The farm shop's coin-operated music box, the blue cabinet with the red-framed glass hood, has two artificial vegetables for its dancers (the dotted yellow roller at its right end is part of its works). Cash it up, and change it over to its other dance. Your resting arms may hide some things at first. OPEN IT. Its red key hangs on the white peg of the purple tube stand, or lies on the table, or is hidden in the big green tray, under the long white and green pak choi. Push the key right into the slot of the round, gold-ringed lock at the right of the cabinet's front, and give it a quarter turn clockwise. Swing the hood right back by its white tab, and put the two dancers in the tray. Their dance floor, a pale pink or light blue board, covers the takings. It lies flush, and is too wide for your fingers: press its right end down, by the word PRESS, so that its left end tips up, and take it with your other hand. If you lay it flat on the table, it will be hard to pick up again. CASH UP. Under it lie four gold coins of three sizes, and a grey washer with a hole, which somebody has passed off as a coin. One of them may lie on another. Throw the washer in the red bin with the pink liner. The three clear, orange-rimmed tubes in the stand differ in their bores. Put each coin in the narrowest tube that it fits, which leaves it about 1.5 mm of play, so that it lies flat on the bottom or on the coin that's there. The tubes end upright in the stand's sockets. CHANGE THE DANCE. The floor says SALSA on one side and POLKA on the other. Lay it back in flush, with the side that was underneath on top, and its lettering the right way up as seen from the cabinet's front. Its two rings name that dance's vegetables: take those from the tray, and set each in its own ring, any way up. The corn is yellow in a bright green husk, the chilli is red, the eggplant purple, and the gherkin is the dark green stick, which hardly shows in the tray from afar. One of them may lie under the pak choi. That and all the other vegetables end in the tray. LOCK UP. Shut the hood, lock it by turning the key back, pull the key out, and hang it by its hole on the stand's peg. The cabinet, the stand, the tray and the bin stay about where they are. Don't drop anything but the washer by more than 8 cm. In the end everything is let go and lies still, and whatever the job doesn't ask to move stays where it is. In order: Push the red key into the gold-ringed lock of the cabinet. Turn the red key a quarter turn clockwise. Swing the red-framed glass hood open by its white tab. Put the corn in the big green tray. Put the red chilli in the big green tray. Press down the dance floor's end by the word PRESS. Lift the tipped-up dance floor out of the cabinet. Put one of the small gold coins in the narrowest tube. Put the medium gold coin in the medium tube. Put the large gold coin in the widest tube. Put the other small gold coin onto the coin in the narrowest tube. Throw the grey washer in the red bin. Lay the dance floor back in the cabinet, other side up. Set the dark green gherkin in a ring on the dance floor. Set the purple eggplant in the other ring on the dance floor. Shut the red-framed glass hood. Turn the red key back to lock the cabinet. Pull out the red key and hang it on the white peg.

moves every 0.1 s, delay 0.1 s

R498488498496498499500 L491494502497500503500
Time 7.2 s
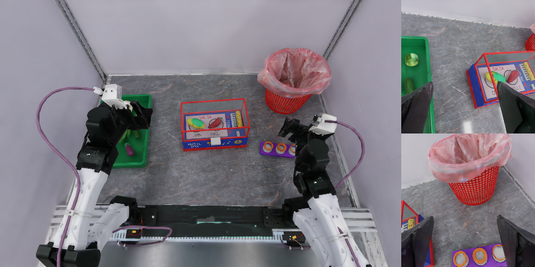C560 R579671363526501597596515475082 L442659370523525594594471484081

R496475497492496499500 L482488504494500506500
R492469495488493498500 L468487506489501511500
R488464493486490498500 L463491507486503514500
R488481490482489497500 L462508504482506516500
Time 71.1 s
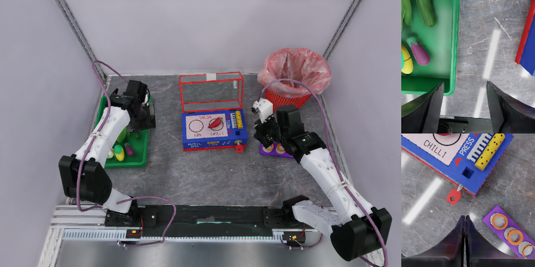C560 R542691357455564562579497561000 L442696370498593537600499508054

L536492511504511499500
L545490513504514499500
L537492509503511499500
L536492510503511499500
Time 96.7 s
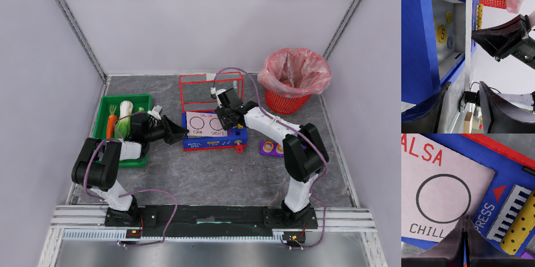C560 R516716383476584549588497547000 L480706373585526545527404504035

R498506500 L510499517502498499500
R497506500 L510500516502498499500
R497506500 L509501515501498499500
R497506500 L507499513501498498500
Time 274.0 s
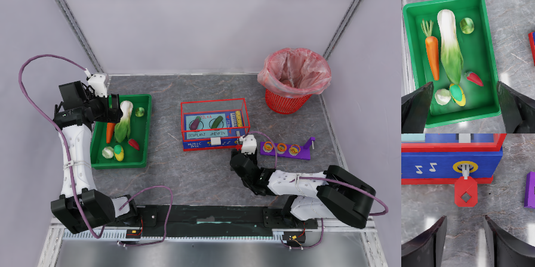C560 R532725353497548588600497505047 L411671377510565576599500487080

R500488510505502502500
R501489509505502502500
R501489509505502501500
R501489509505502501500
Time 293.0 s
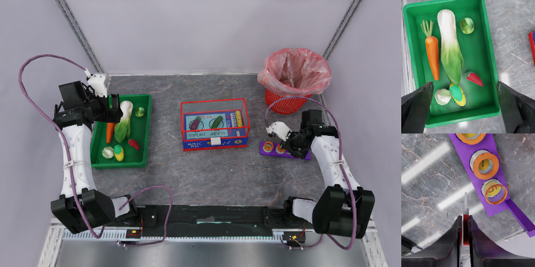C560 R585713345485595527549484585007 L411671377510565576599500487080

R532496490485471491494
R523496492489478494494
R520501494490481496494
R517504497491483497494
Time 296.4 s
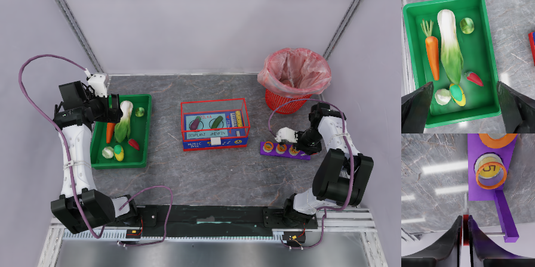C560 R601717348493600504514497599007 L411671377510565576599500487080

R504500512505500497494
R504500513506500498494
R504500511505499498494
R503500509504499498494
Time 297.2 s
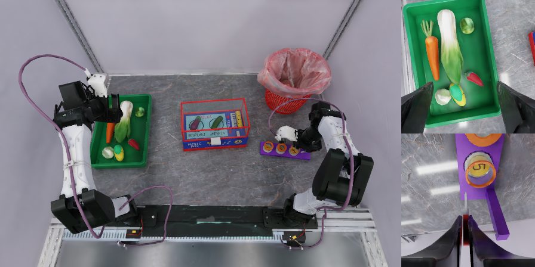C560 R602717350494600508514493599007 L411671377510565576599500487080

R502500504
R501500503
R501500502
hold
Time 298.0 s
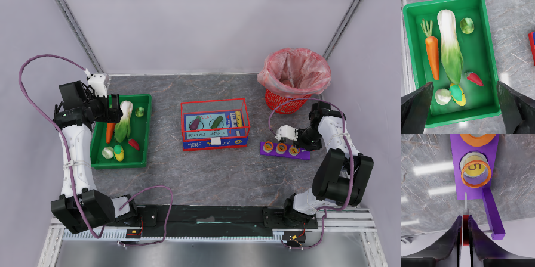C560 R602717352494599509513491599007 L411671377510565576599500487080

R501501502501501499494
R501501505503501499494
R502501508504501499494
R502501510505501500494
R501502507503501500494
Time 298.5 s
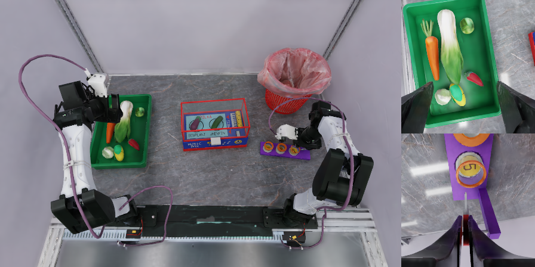C560 R602717353494599512513489599007 L411671377510565576599500487080

R501502504
R501502501
R501502499
R501502499500501500516
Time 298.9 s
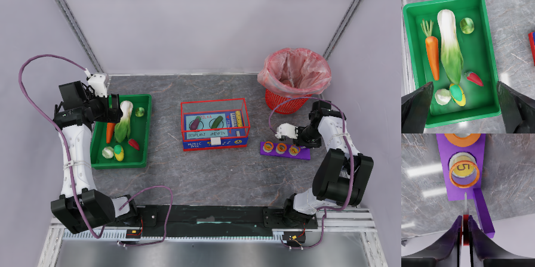C560 R603717355495599515513486598007 L411671377510565576599500487080

R501502499500501500516
R500502499500501500515
R499503496
R499503496
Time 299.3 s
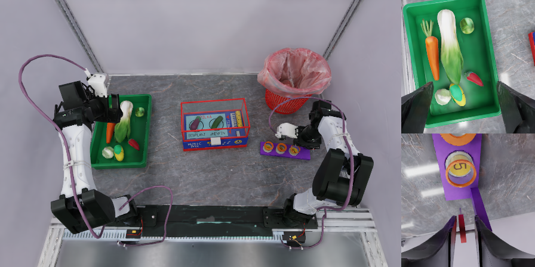C560 R603717356495599516513485598022 L411671377510565576599500487080

R499502496
R500491495
R500480494
R499469494
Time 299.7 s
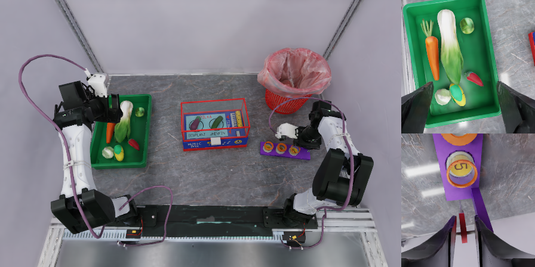C560 R603717355495599515513486598022 L411671377510565576599500487080

R499457497501501501500
R494452500504505502538
R489453498504509505538
R481460495505515509527
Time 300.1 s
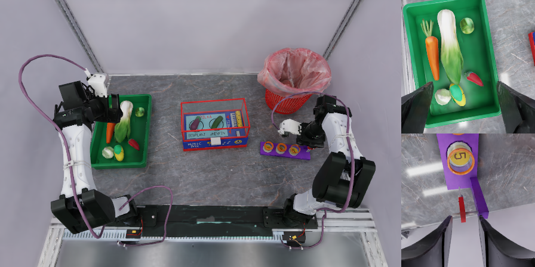C560 R603707355496599517516484597059 L411671377510565576599500487080

R475464496506519513500
R471466497507522515500
R469465499508523516500
R467464501509524516500
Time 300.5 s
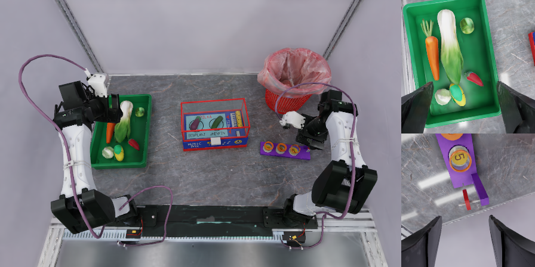C560 R599700353491597522536482592060 L411671377510565576599500487080

R466464501510524516500
R466463501510524516500
R467463502511525517500
R467462503511525517500
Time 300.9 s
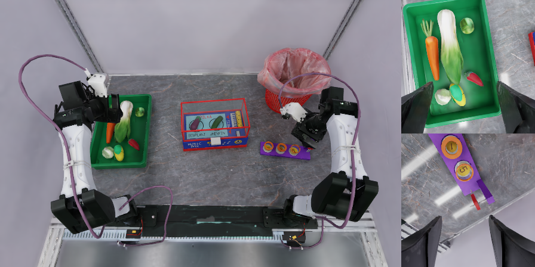C560 R592694353486594531555482581060 L411671377510565576599500487080

R467462504511525517500
R467460505511524517500
R468460506512524517500
R469459506513525517500
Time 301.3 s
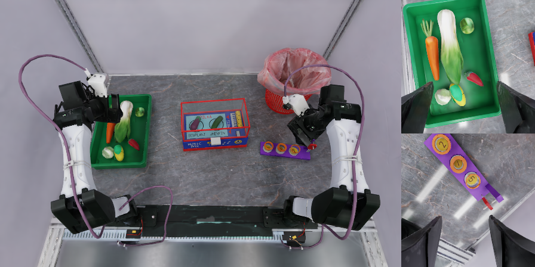C560 R583685352484590541577485562060 L411671377510565576599500487080

R469459507513525516500
R470461508514525516500
R472464509514525515500
R478470509513523513500
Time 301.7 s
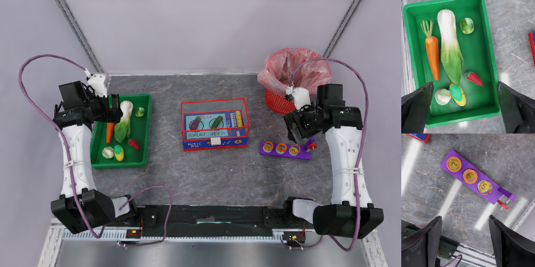C560 R574678352483584552590492543060 L411671377510565576599500487080

R481474509512521512500
R488480510509515509500
R492485509507510506500
R495489509506506503500
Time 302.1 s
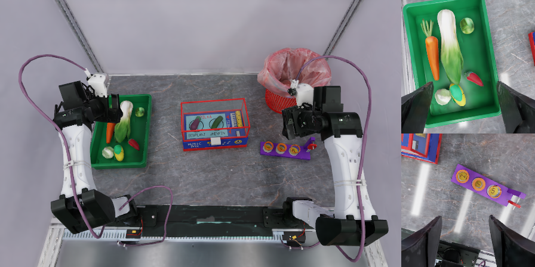C560 R570674353485579559596497528060 L411671377510565576599500487080

R496490508506503502500
R495490508506501501500
R496490507505500501500
R496491506505500501500
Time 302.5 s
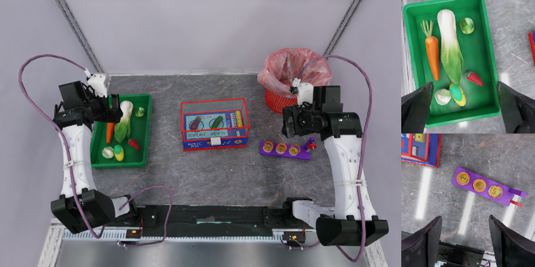C560 R569674354486578560597498525060 L411671377510565576599500487080

R498492504504500501500
R499493503503500500500
R499495501
R499496501
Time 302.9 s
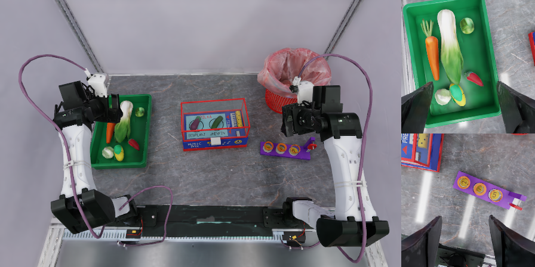C560 R569673355486577562597498525060 L411671377510565576599500487080

R500497501
R501496501
R501497500
R501499500
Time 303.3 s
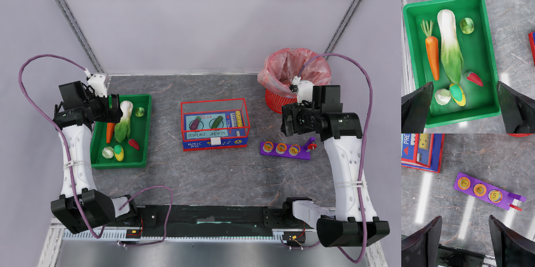C560 R569672355486576563597497525060 L411671377510565576599500487080

hold
R501502499
R501502499
R501502499
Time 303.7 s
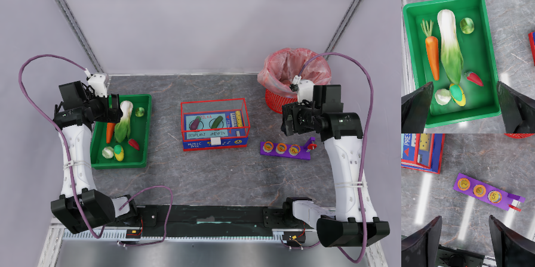C560 R569671355486576564597497525060 L411671377510565576599500487080

hold
R500502499
R500502499
hold
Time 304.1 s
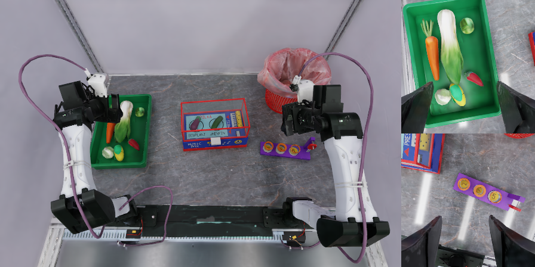C560 R569671355486576564597497525060 L411671377510565576599500487080

hold
hold
hold
hold
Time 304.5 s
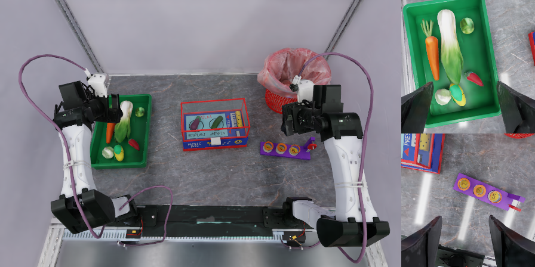C560 R569671355486576564597497525060 L411671377510565576599500487080

done
